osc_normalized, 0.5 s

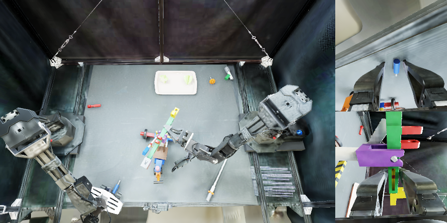R -31 -18 186, 51 86 1, -5 2 100, 18. L -258 203 15, 23 -12 -97, 43 90 -1, 34. Camera -319 -5 974, 41 -2 -91, -2 -100 2

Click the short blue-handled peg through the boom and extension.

[0.000, 0.000, 0.000, 0.000, 0.000, 0.000, 1.00, 0.029, 0.010, 0.005, 0.020, 0.014, 0.016, -0.09]
